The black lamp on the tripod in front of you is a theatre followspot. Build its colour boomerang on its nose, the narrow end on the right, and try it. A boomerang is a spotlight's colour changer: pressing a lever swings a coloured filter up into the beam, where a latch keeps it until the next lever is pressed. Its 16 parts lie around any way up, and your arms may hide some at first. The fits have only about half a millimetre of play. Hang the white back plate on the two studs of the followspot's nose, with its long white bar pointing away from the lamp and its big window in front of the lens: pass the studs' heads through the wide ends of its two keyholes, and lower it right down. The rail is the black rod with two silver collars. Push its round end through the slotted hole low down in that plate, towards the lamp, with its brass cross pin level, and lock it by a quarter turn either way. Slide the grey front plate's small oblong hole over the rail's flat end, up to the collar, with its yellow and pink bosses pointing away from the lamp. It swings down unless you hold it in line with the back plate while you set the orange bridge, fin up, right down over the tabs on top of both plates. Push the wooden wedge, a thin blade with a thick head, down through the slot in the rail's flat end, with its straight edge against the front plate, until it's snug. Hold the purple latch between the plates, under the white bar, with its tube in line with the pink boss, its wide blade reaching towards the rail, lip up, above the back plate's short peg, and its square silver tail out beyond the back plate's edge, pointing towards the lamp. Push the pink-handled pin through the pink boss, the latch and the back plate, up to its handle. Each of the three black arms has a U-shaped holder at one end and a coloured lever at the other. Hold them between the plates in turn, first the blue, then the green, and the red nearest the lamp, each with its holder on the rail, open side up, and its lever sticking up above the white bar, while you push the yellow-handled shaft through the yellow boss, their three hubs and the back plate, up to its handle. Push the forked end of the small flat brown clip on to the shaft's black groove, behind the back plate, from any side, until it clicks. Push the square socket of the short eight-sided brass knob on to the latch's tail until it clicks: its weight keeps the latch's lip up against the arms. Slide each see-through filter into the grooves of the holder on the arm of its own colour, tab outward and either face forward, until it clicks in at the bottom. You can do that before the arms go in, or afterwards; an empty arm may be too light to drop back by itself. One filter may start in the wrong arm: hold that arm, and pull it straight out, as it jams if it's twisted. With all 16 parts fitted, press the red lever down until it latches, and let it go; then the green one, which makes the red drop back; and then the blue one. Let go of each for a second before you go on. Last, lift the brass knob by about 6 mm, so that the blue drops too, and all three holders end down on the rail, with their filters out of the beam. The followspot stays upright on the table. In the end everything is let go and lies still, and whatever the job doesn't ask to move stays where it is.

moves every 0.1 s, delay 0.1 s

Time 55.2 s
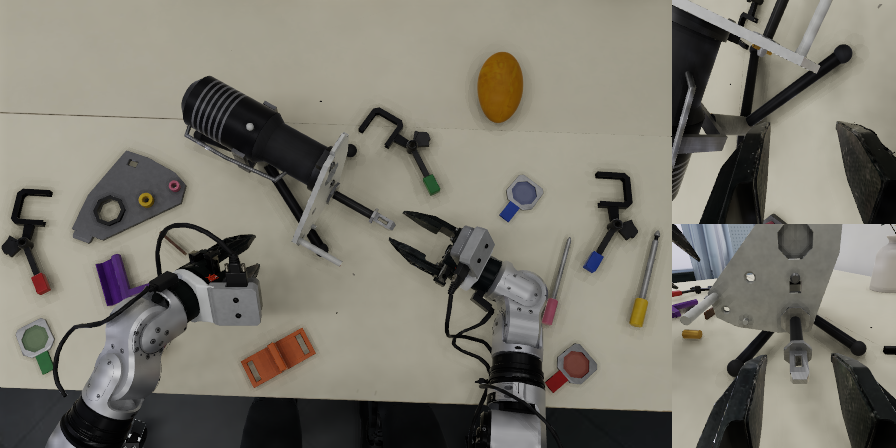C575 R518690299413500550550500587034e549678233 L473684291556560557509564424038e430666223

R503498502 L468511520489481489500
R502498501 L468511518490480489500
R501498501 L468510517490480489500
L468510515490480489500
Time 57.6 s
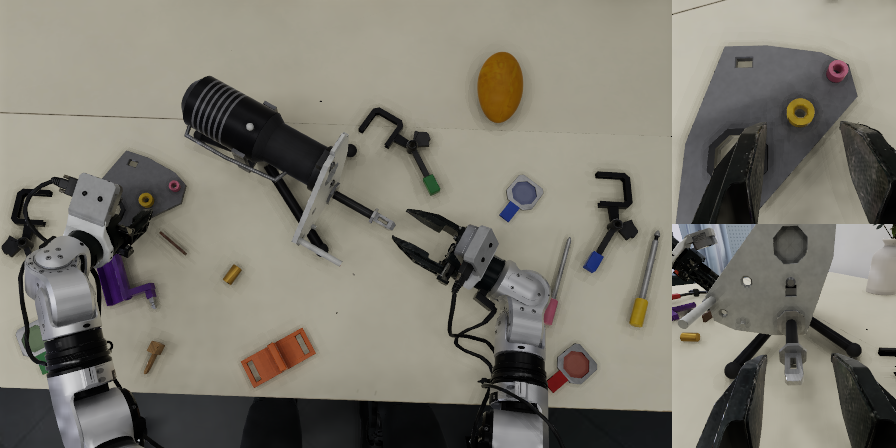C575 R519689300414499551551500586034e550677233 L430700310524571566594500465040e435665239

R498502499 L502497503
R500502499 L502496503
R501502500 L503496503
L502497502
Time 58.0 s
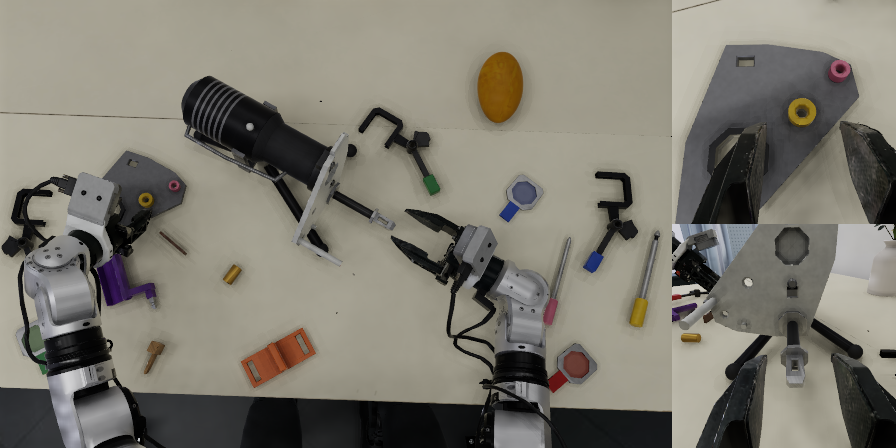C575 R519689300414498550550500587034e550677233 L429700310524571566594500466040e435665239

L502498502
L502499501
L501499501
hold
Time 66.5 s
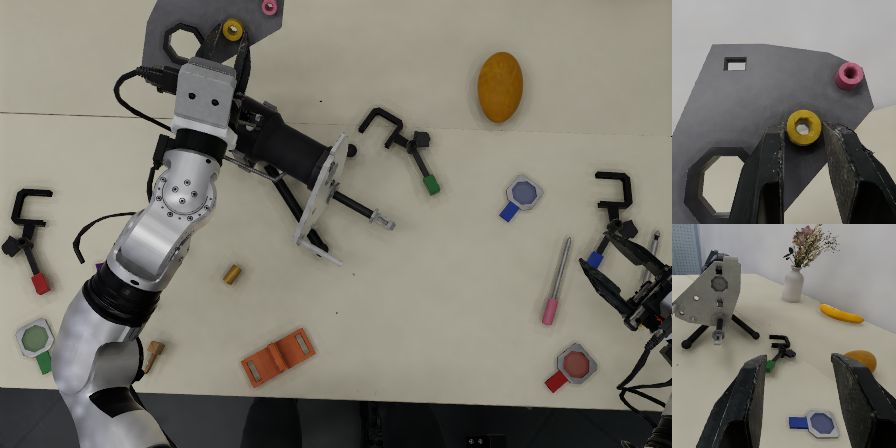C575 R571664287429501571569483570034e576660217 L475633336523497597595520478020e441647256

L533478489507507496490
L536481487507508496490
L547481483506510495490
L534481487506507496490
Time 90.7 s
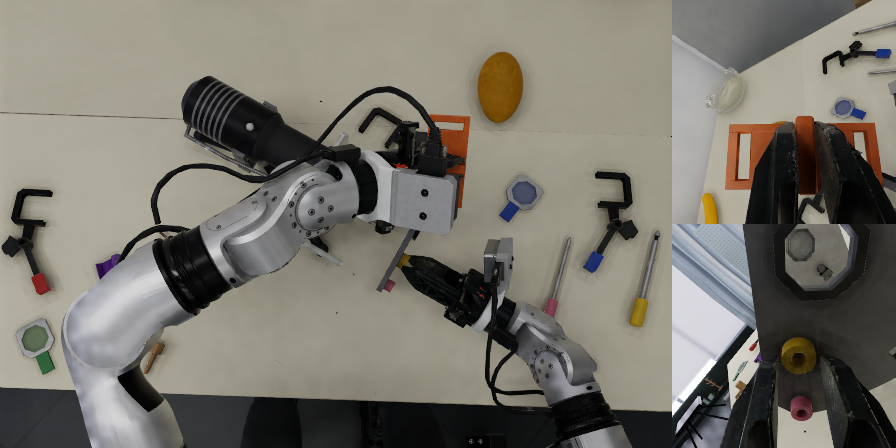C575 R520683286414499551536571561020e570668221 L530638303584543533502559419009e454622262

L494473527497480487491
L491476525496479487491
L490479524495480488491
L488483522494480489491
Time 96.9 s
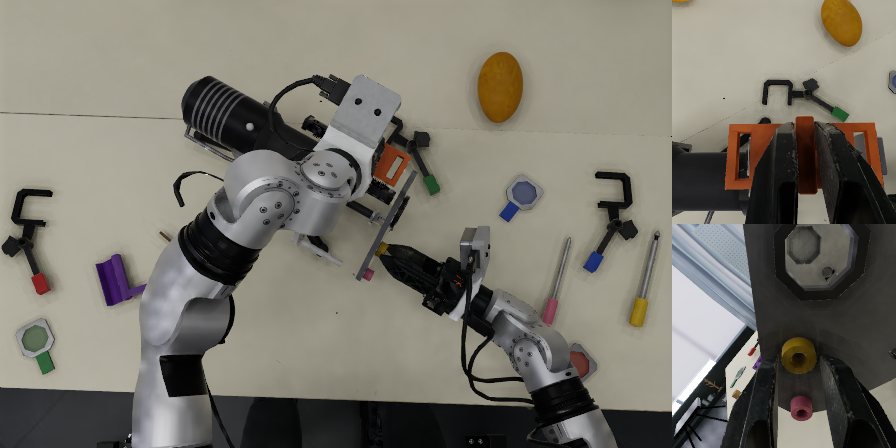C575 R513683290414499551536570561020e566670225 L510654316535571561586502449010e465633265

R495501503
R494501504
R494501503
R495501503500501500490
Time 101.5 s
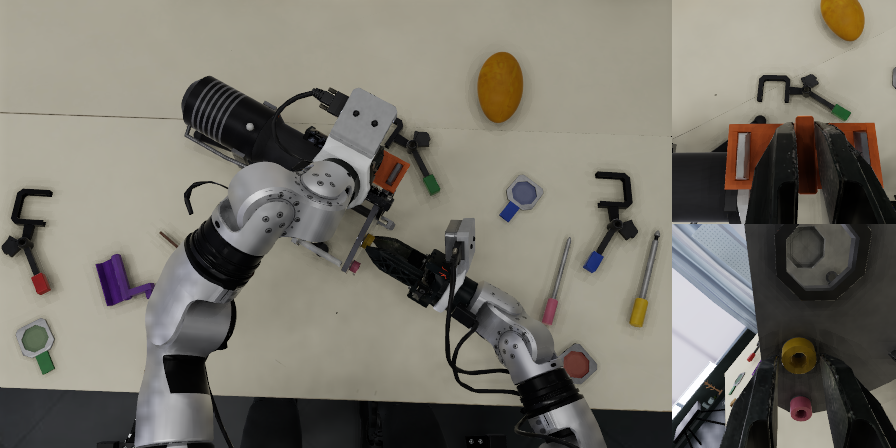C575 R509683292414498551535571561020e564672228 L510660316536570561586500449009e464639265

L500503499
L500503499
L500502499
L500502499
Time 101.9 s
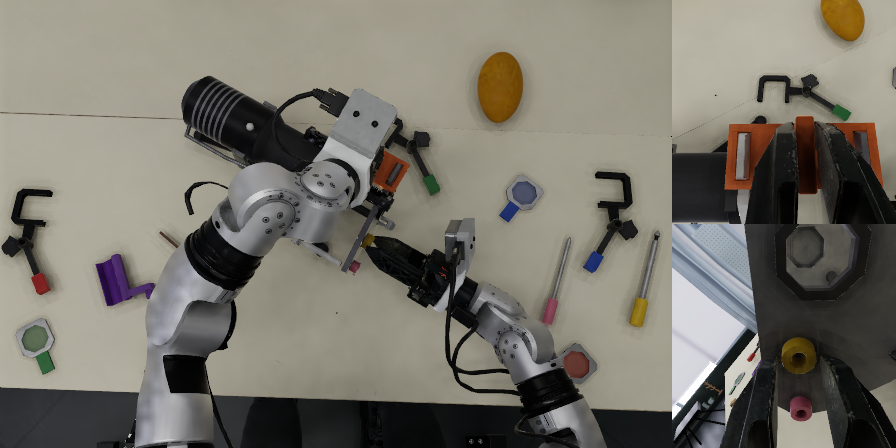C575 R509683292414498551535571561020e564672228 L510660316536570561586500449009e464639265

L500502499
L500502499
L500502499
hold
R500501500500500499523 L500501500
R500501500500500500523 L500500501
R500501500500500499515 L500500501500500500523
L500500501500500500523
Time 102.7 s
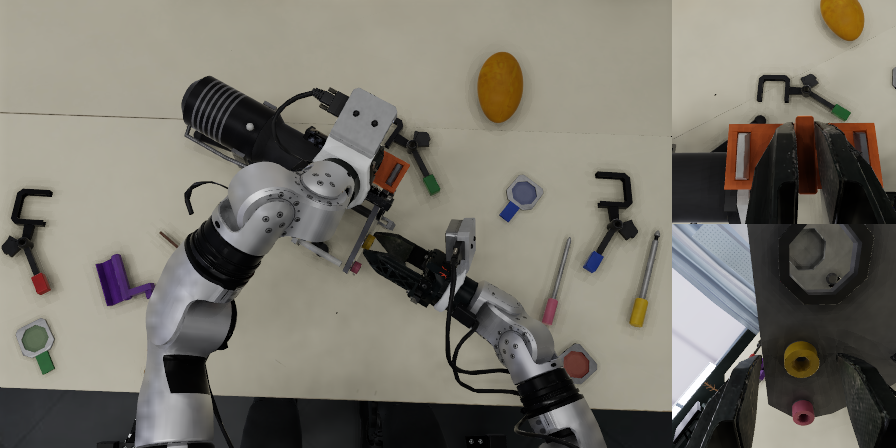C575 R509683292414498551535571561041e564672228 L510661316536571561586500449011e464639265

L500498501501500500518
L500494502
L500494502
L500494502
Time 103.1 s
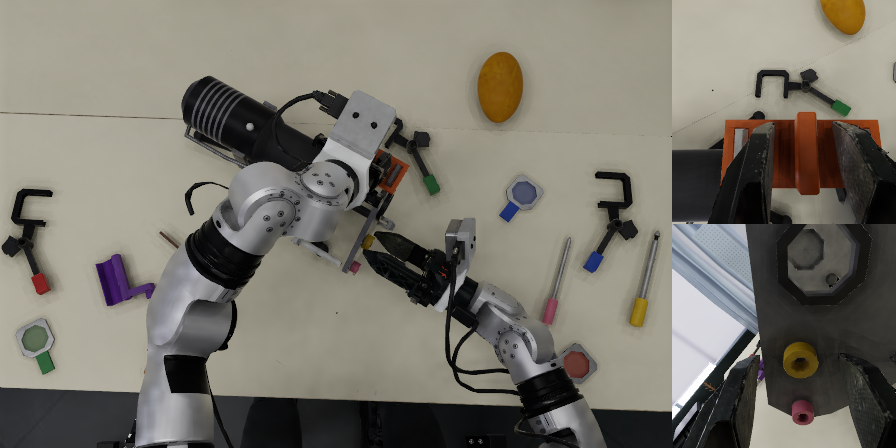C575 R509683292414498552536571561042e564671228 L510662316536572560586499449031e464640265

L500495501
R504497497 L500496501
R508493495 L500497501
R512490493 L498490497
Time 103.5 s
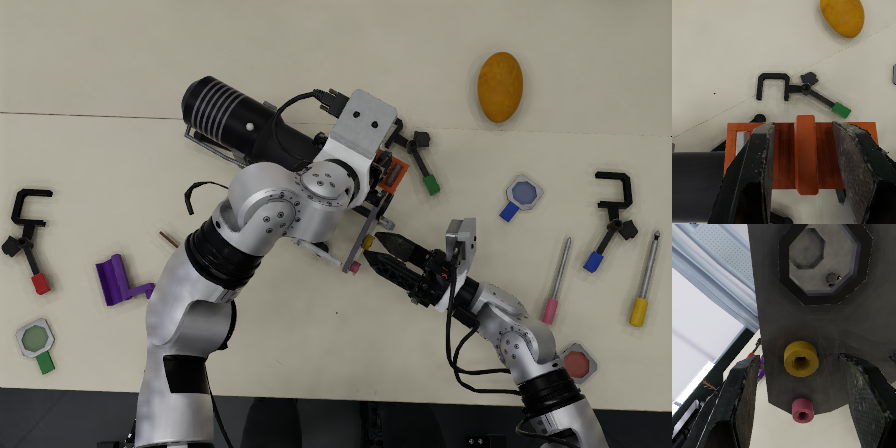C575 R510683292414499551536570562042e565671227 L510661316536571561586500449031e464639265

R512488493 L496482493
R508491495 L496477489
R504494498 L497475487
R502498500 L485484496501496494500
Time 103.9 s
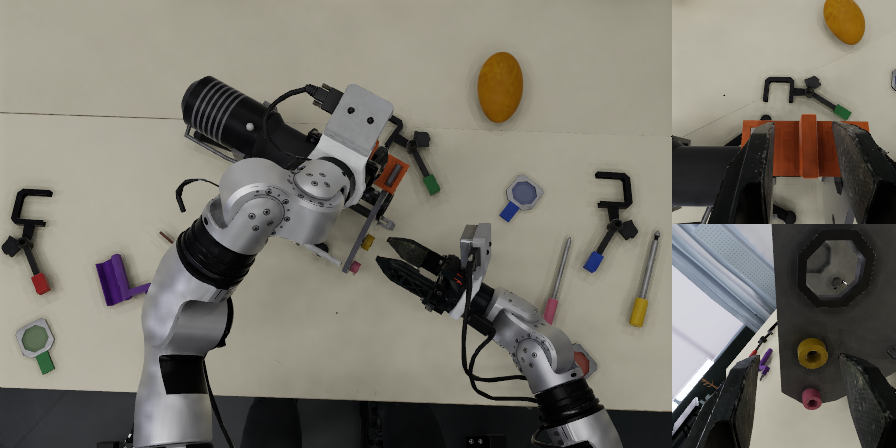C575 R513680290414499551536570562042e568669225 L508655315535570562587502450031e463638265

R502500500 L473492505504492488500
L464497512508489484500
L464496513512489483500e474533488
L477495509510493489500e486524492
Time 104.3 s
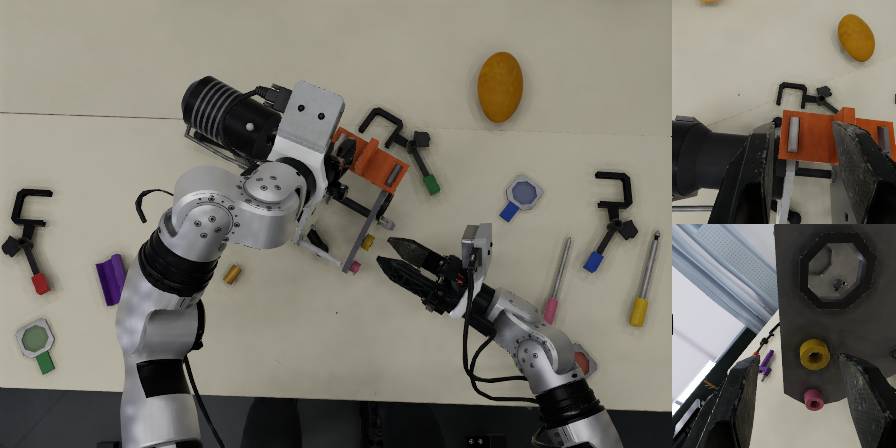C575 R513679290414499551536570562042e568669225 L498653317537563569591492459031e455642263

L476496506512494489494
L469499504513494488494
L474501503510495491500
L475498498514497491500
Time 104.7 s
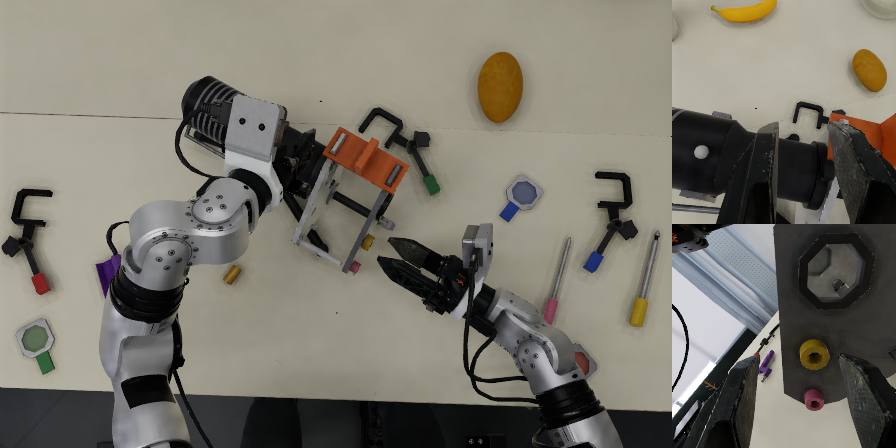C575 R513679290414499551536570561042e568669225 L488654319538549578592484465026e448652258

L473503492515499491500
L473505491514498493500
L481499485515501494500
L482504478514503494500
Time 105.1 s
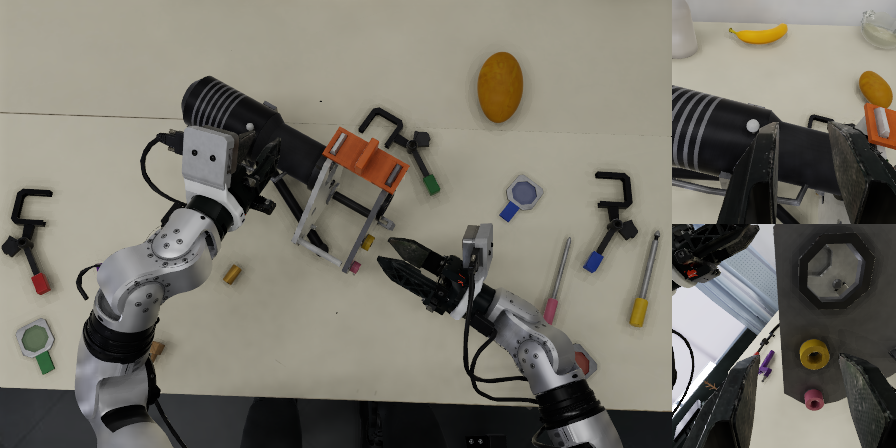C575 R513679290414499551536570561042e568669225 L479657317541534585591479464026e439661248

L478510472514503495500
L482507470513504496500
L485507468512505498500
L486509466510505499500
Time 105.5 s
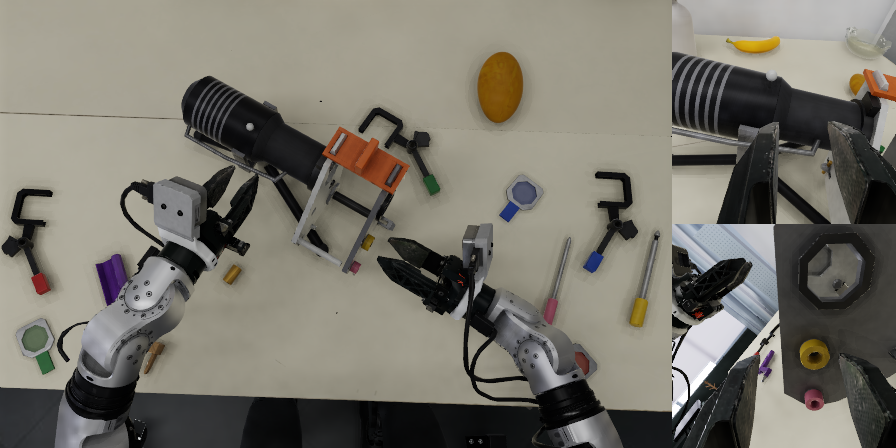C575 R513679290414499551536570561042e568669225 L472663307546522586588478458026e433667232

L491504477508503499500
L490506478505502500500
L488511474503502501500
L484521467501502502500
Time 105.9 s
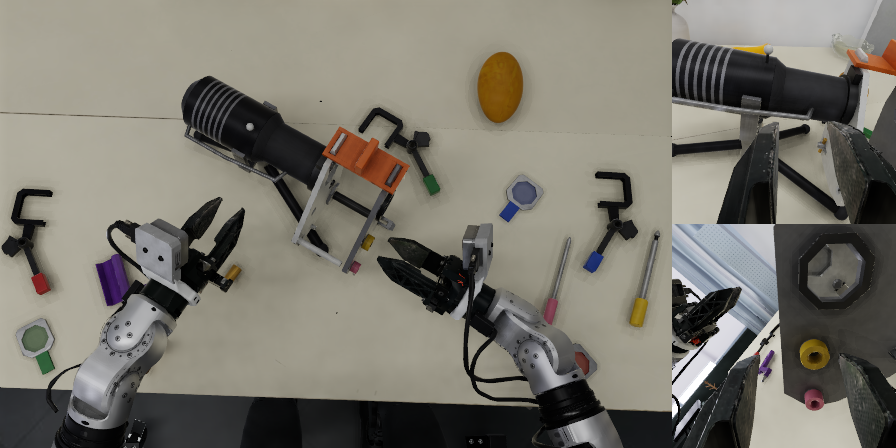C575 R513679290414499551536570561042e568669225 L468666299550515585586480453026e431669219

L489511477502502501500
L487511479501500502500
L484516475499500503500
L479524469497499504500
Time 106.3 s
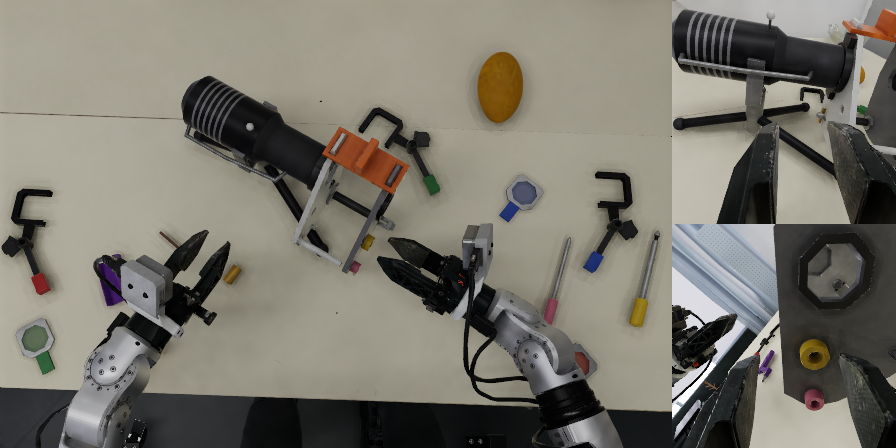C575 R513679290414499551536570561042e568669225 L464672290552515584585481451026e431668208

L486515479499499503500
L484516479498498504500
L481520476496497505500
L476527470493496506500
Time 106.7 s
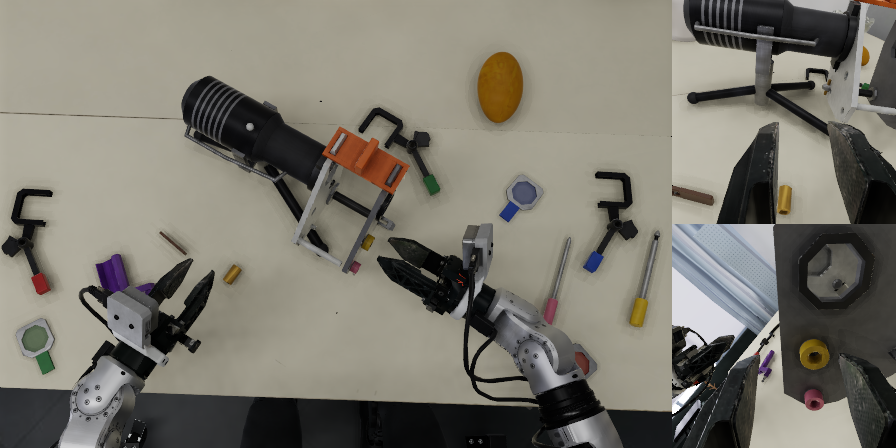C575 R513679290414499551536570561042e568669225 L458677283550518585586484452026e432666199

L483518479495497505500
L482518478495498506500
L480521474494497506500
L475527468492496508500
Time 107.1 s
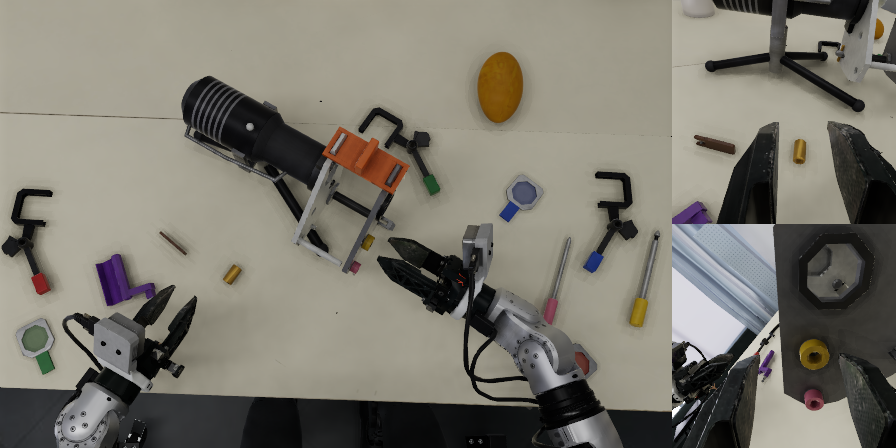C575 R513679290414499551536570561042e568669225 L453682277547524585588488455026e434664193

L482518477494497506500
L482518476493497506500
L480521472491497507500
L477525468490496508500
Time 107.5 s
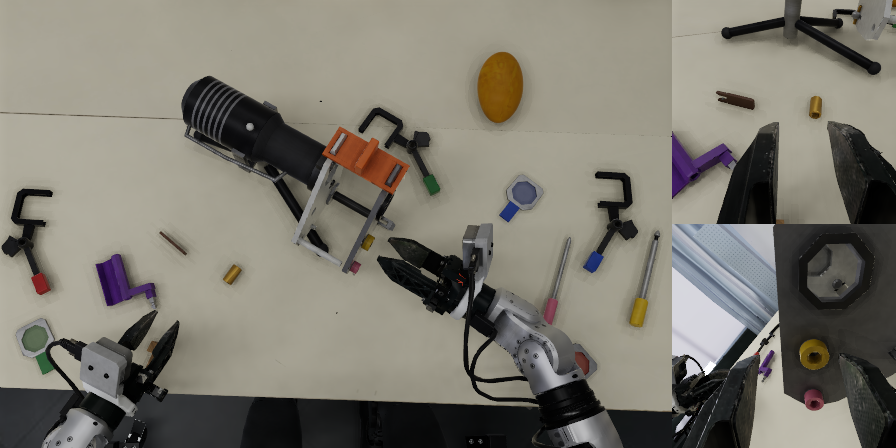C575 R513679290414499551536570561042e568669225 L445689269542534584591492458026e435661187

L482519475492497507500
L486517477493498505500
L489516477492499505500
L490516477492500504500
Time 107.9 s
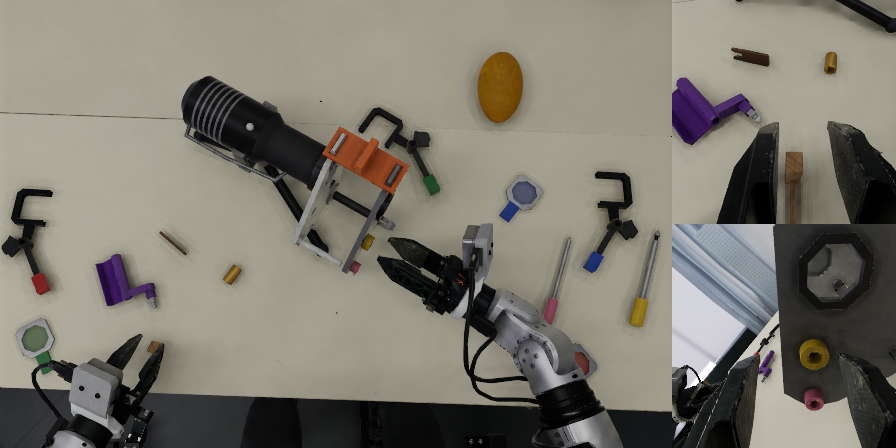C575 R513679290414499551536570561042e568669225 L440695263537542583592497461026e437658184

L491514479493500504500
L492512482494499503500
L493511483494499503500
L494510484495499502500
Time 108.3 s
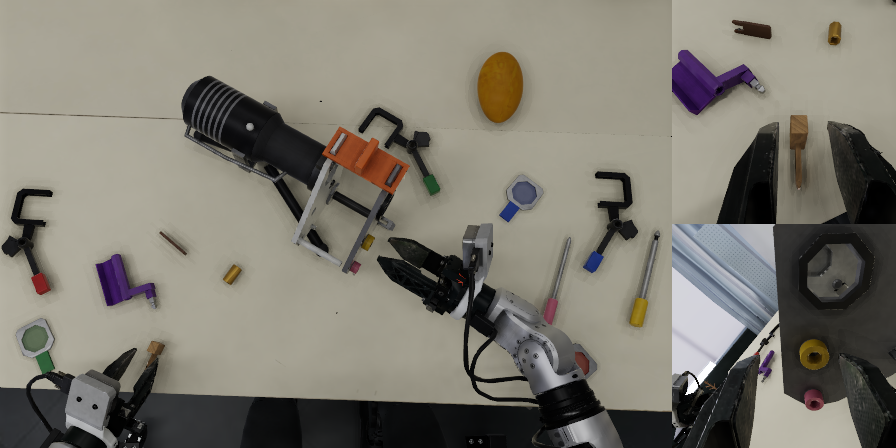C575 R513679290414499551536570561042e568669225 L437698259536547581592499460026e437657183

L494510484495499502500
L495510484495499502500
L495510483494499502500
L497508486495499501500
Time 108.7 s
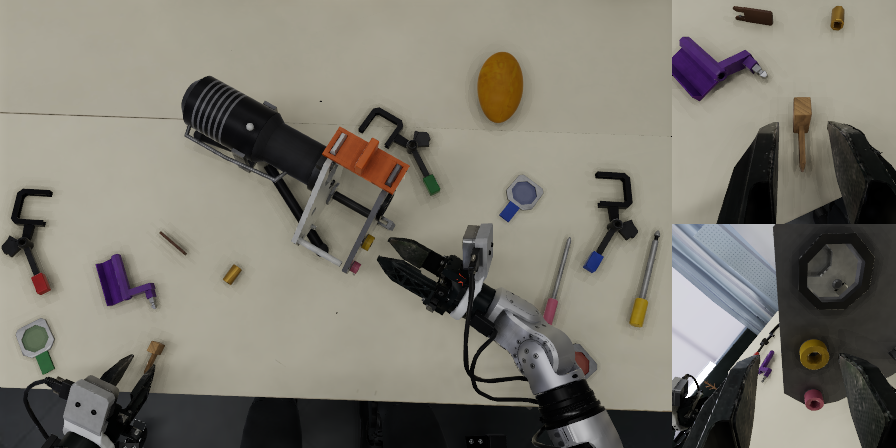C575 R513679290414499551536570561042e568669225 L436700257535549580591501459026e437657183

L497506488495498500500
L498505489496498500500
L498505490496498500500
L499504490496499500500
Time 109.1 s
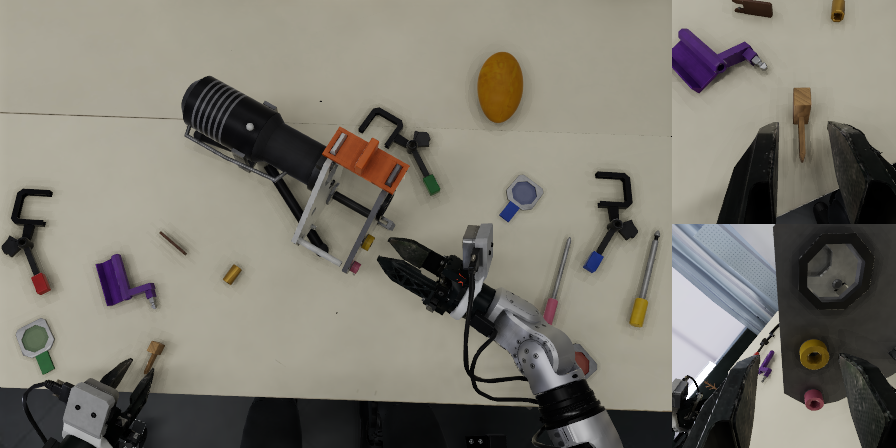C575 R513679290414499551536570561042e568669225 L436701256534551579591501460026e437656182

L499504490496499499500
L499503493
L499502496
L499501498
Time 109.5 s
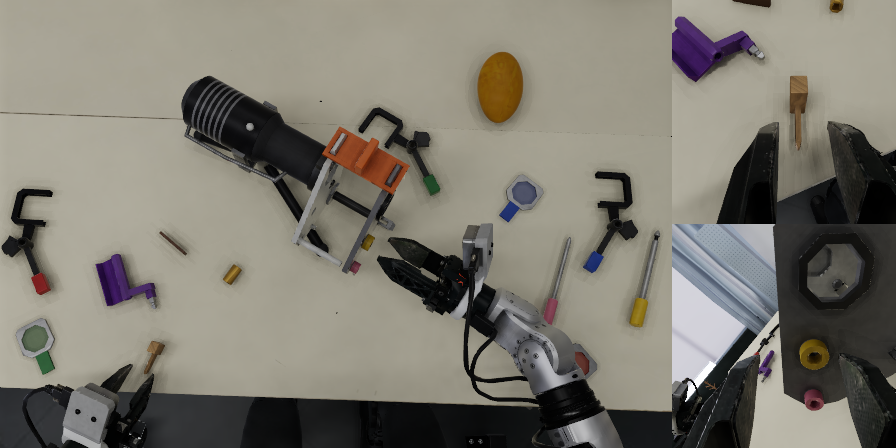C575 R513679290414499551536570561042e568669225 L435702254534553578592500460026e438656182

hold
hold
hold
hold
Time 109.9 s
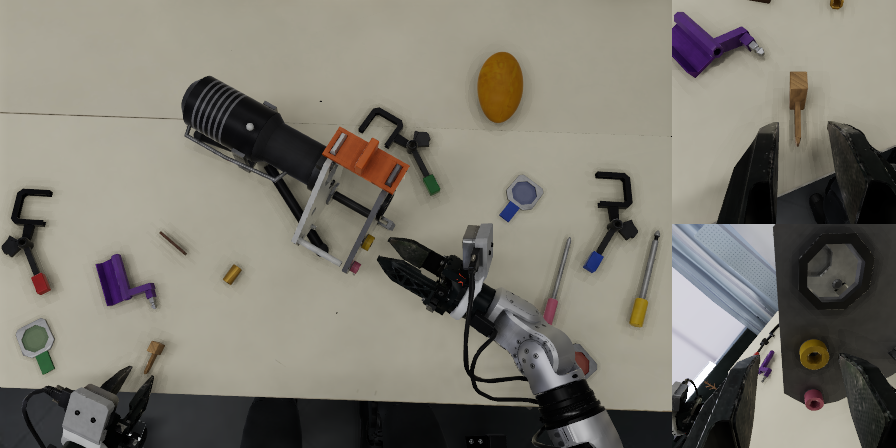C575 R513679290414499551536570561042e568669225 L435702253534553577592500460026e438656182

L500505503501501501500
L501509505
L503512507
L504511505500502501500
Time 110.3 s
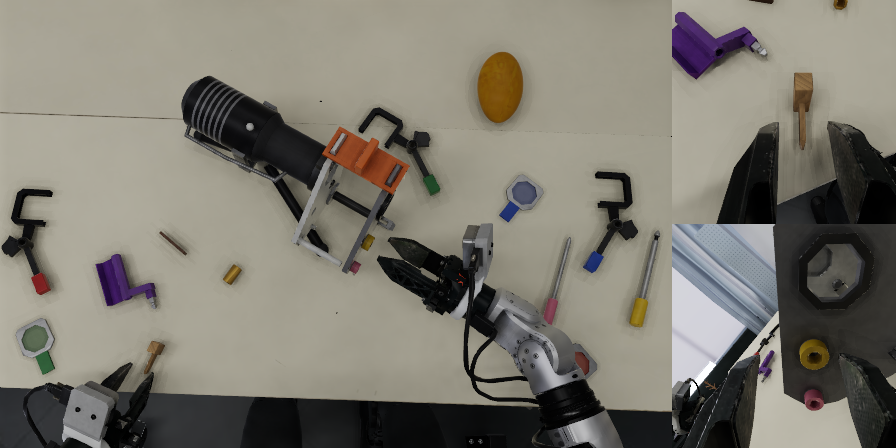C575 R513679290414499551536570561042e568669225 L435703255534553578592500460026e437657183

L503508503
L503507503
L503507504
L503508505
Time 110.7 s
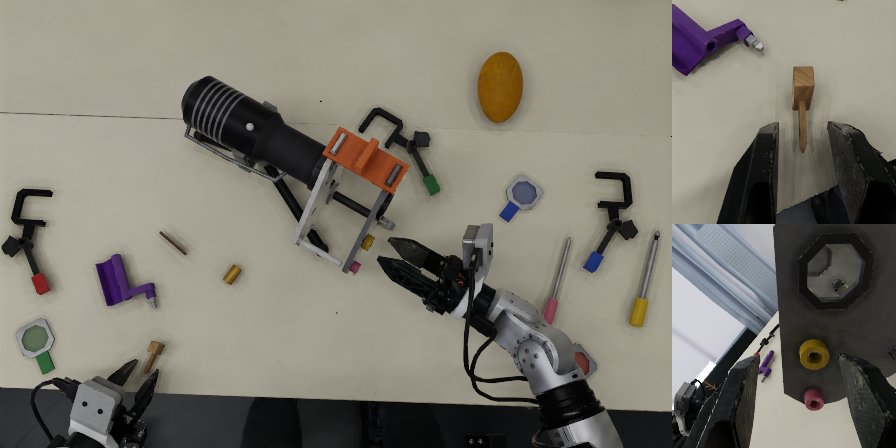C575 R513679290414499551536570561042e568669225 L436706256535553577591500459026e437659184

L503508504
L503506503
L502503502
L502501501501501500474
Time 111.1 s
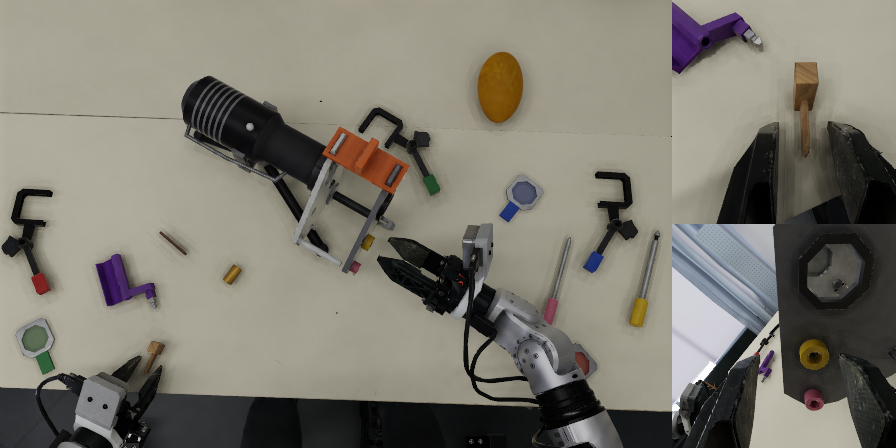C575 R513679290414499551536570561042e568669225 L436708257535553577591500459026e437660185

L502500501501501500474
L502500502501501500486
L503500502
L502500501
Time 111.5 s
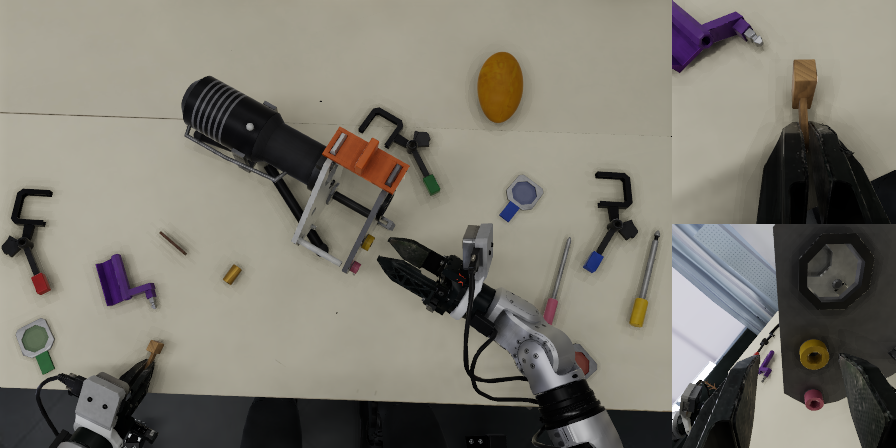C575 R513679290414499552536570561042e568669225 L436708257535553577591500459003e437661185

hold
hold
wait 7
R506482503502503498491 L500490500
R513464505504507496491 L500480500
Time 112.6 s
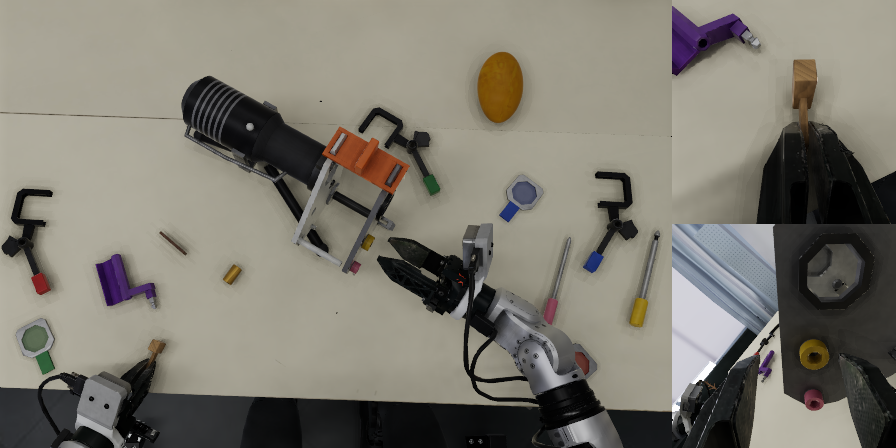C575 R513679290414499552536570561042e568669225 L436708257535553577591500459003e437661186

R503456495505504495495 L503478509503499505497
R488459484505500495500 L506480520507498509497
R481466479504497494500 L508486523508498511497
R472478488499500497500 L510490522509498512497
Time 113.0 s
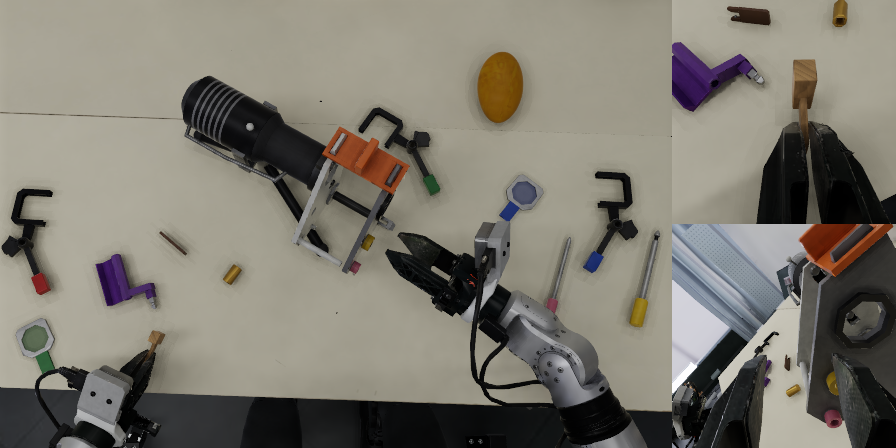C575 R514667288417503556545564562035e572665223 L438701261532550580591508459003e437659184

R464489497494503501500 L511491523510498512497
R457495501491505504500 L513491524510498512497
R457502503488506503500e466525519 L515490524511498512497
R458504505486506502500e461524520 L516490524511498513497
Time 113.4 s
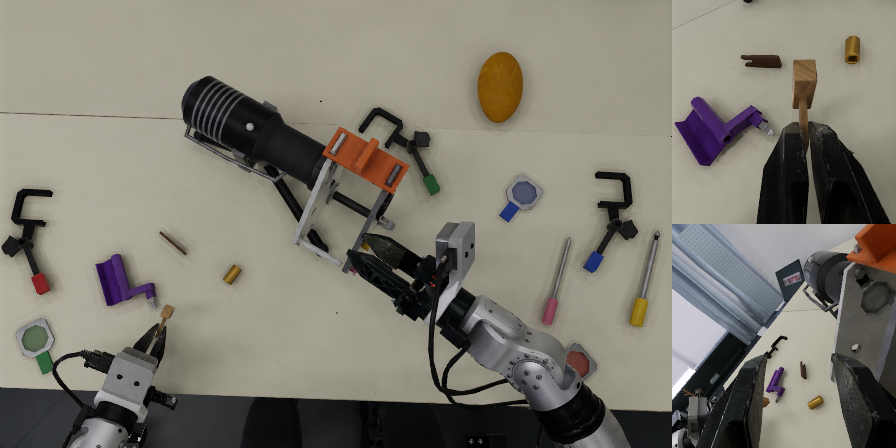C575 R502662288420506559546568557035e567668227 L442697269523543587590525464003e438662186

R463505505486505501500 L515491521510498511497
R464509505484504499500 L517489523511498513497
R462511504481504499500 L519487524512497514497
R470509502485503499500 L516490519510498512497
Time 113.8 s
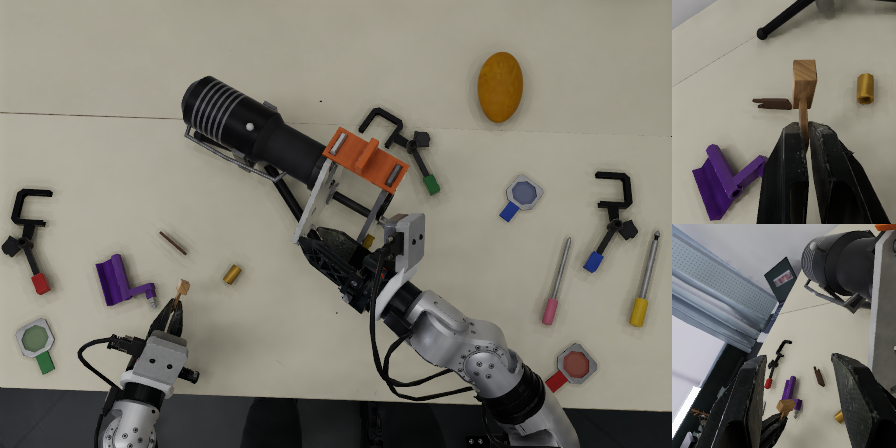C575 R491663290423512563548576543035e556674234 L447694276516534593587539470003e439667189

R472512499483502497500 L516491517509498513497
R470513498481502495500e462504509 L518489520511498516497
R464515496478501495500e454502509 L521486523513498520497
R468520497478501493500 L520486521512498521497
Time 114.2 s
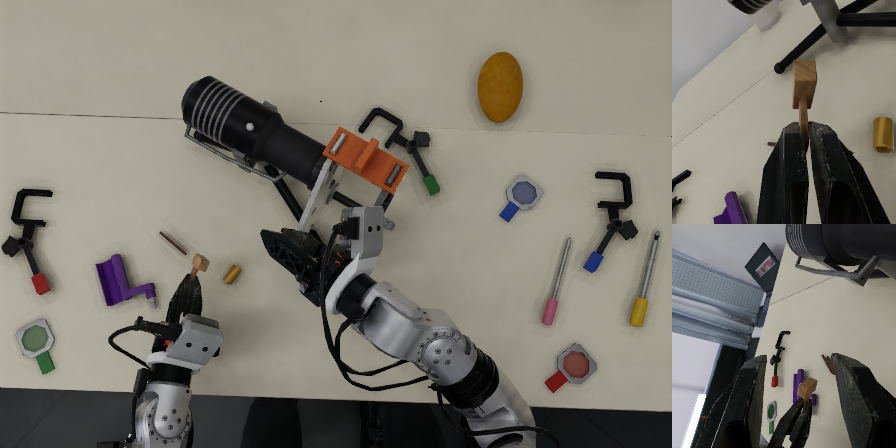C575 R478666292426528562549584521035e544675240 L454689285508520598579559481003e442672195

R482516499486501494500 L517485518512498520497
R490508498493500497500 L515485515511498518497
R495502496 L511488510509499514497
R494499495e488503495 L509488506508499510497
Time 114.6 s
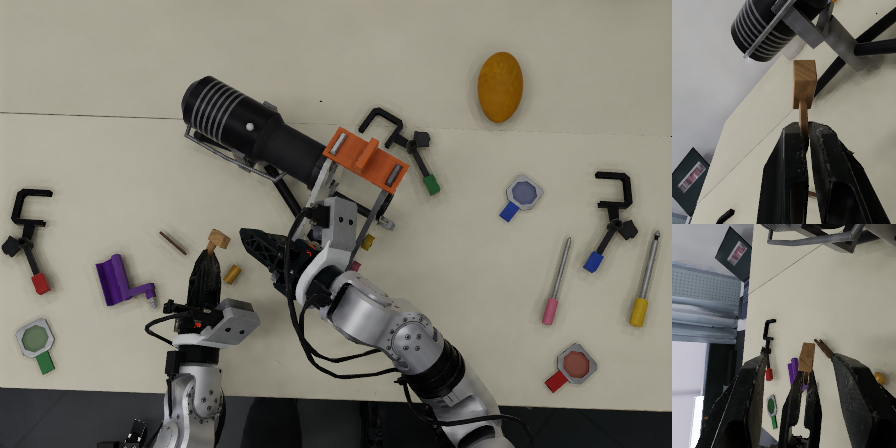C575 R474671293430541558554584506035e535675241 L459684291503507600564576493003e443677202

R493498495e486503494 L508487503507500507497
R495498497 L507486503507500505497
L507487503507500504497
R498499498 L506487503507500503497
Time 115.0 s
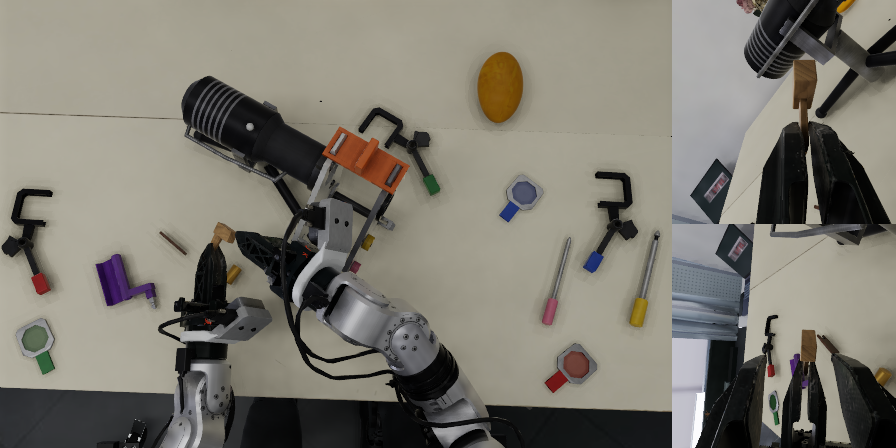C575 R473671292429541557554584506035e533676240 L461681292502500600558581499003e444678204

R497499498 L506488502506500503497
R498499498e489502494 L506489502505500503497
Re489502494 L506489502505500503497
L505491502504500501497
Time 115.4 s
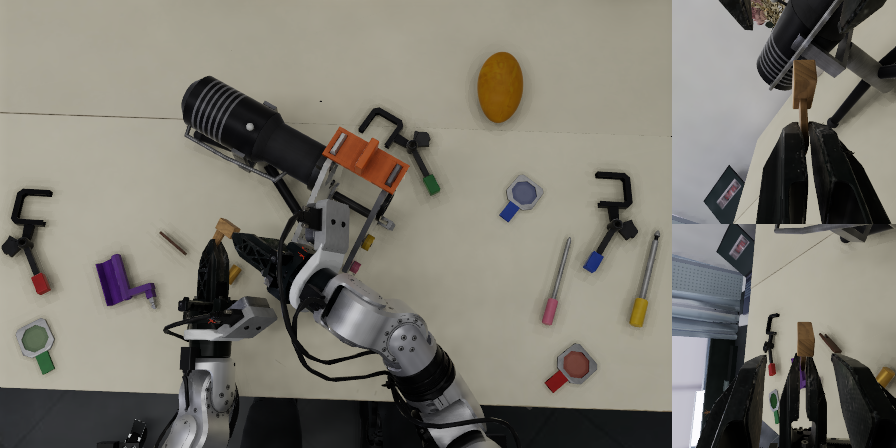C575 R472670291428541556553584507035e531676240 L462678293502494600556583504003e444678205

R503502502 L504494501503500501497
L503495501
L503496501
L502496501
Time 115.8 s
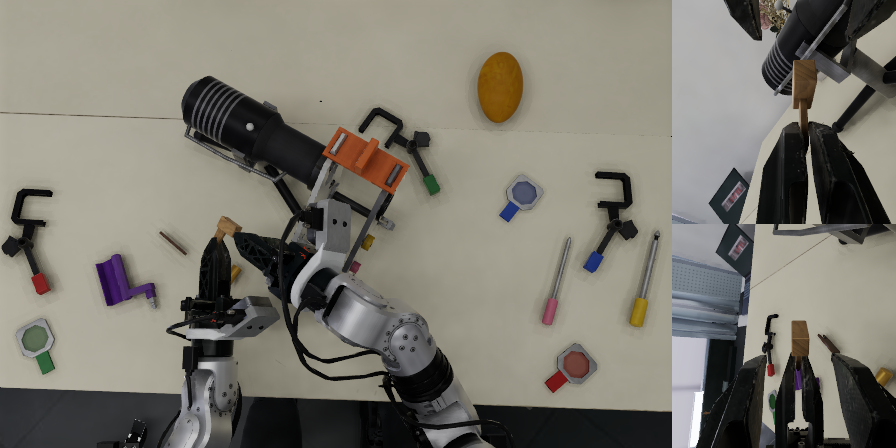C575 R472670291429541557554584507035e530676239 L463677293501492600555583506003e445678205

L502496501
L502497500
L502498500
L501498500
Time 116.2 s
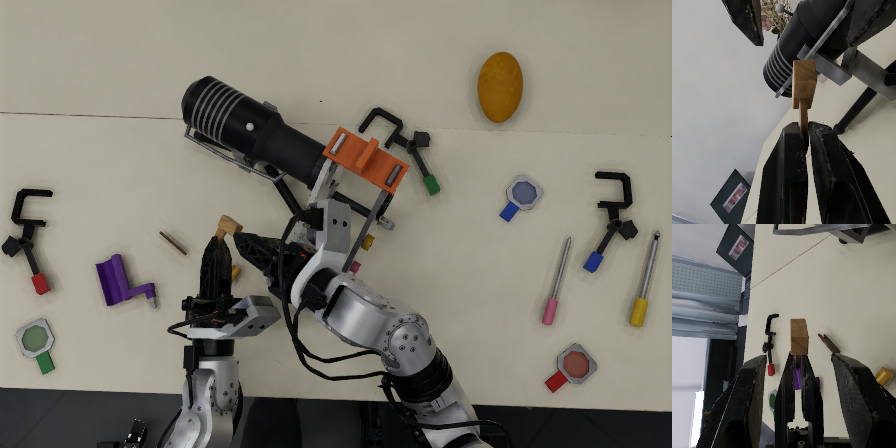C575 R472671291428541557554584507035e530676239 L463676293502491600555584506003e445678206

hold
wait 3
R495503504
R491506507
R488506508501500499500
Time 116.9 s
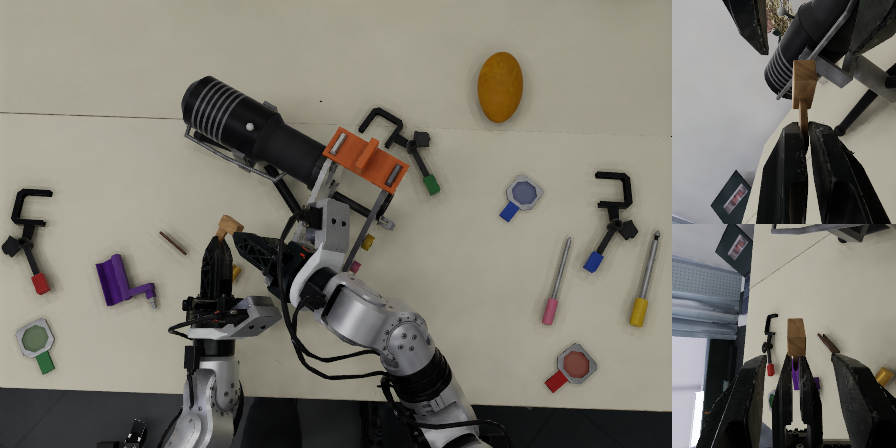C575 R472671292429541557554584506035e529676239 L463676293502491600555584507003e445678206

R489505507
R492502504
R493502503e492498500
R495499502e496499500 Le500500500
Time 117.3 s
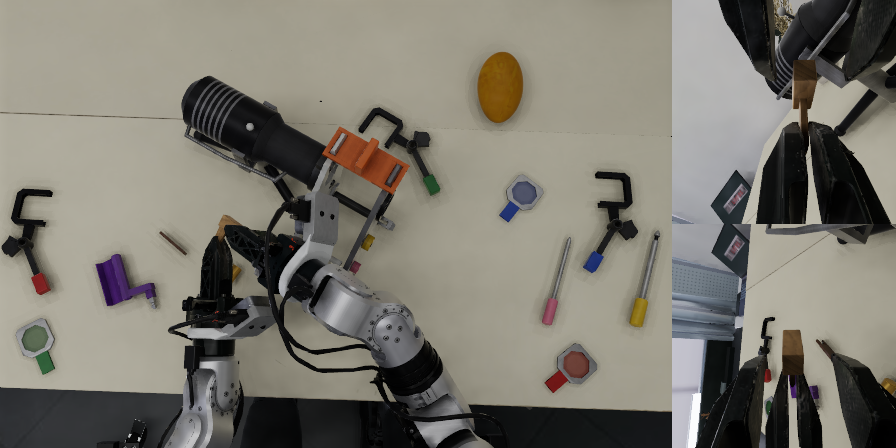C575 R469674294429542557555583506035e528675240 L463676293502491600555584507003e445678206

R495500503
R497502505
R493502505
R493501504
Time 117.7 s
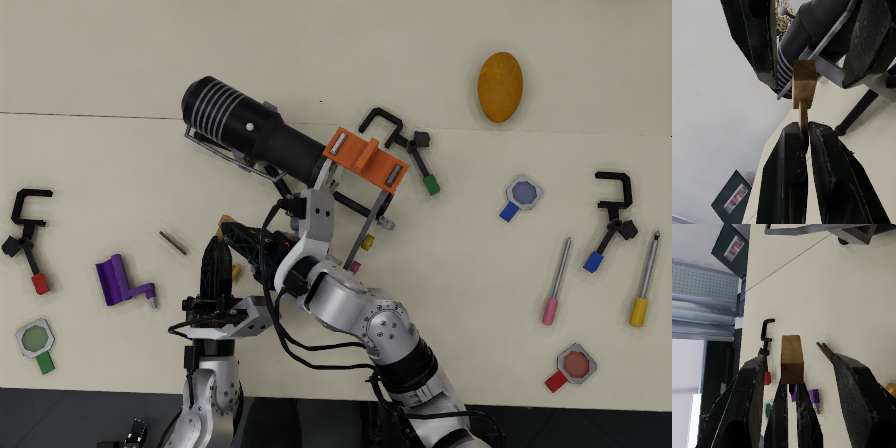C575 R468675296429542557555584506035e527675240 L463676293502491600555584507003e445678206

R495499502
R497498500
R498497500501500500466
R498497500501500500466
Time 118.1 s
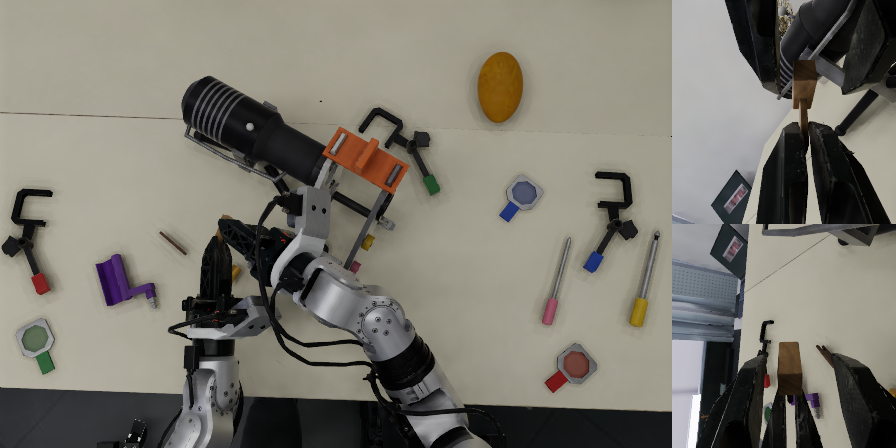C575 R467675297430542557555583506035e526674241 L463676293502491600555584507003e445678206

R498497499501500500480
R500500500501500499490
R500500500501500500490
R500500500500500500490
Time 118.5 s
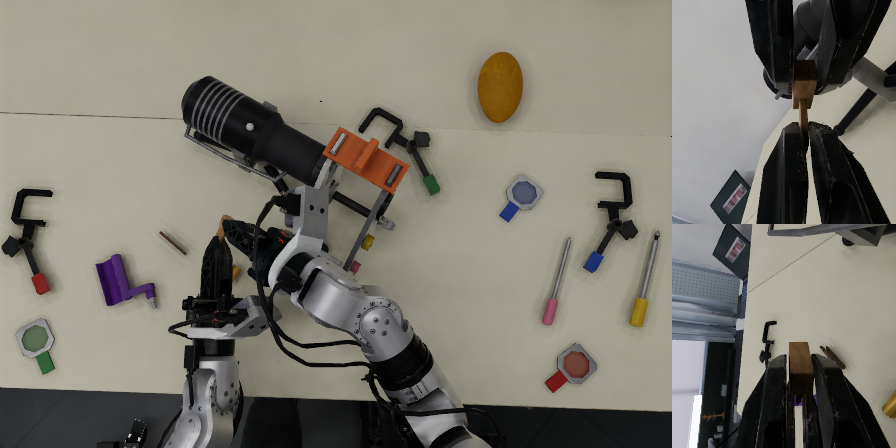C575 R466674297429541557554584506011e526674241 L463676293502491600555584506003e445678206

hold
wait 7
L500500500500500499514
L500500500500500500510
L500500500500500500507
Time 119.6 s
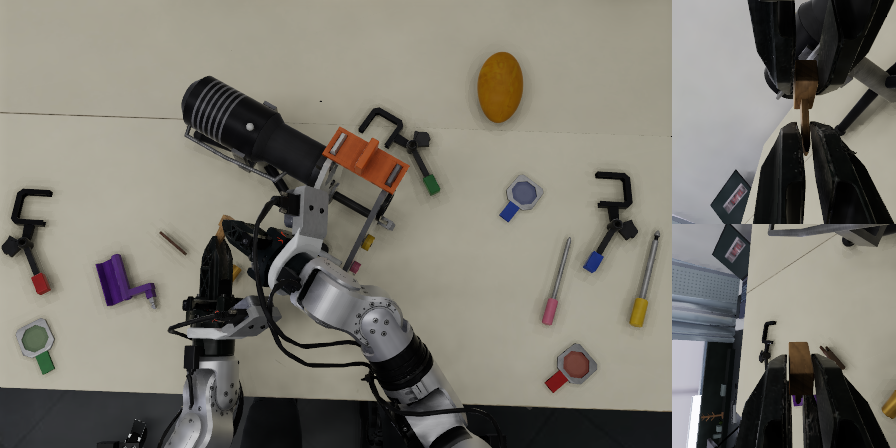C575 R466674297429542557555584507011e526674241 L463676293502491600555583507005e445678206

hold
R499498499 L500502500
hold
hold
hold
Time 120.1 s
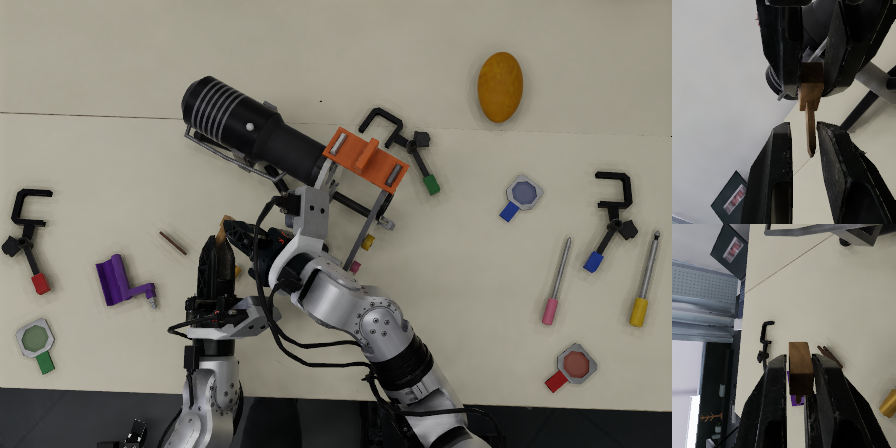C575 R466675297430542557555583506012e526674241 L463676293502491600555583507013e445678205

L500502490
L501502480
L506503472499503498500
L511502471499506497500
R507493510508502502490 L519505477496510492540
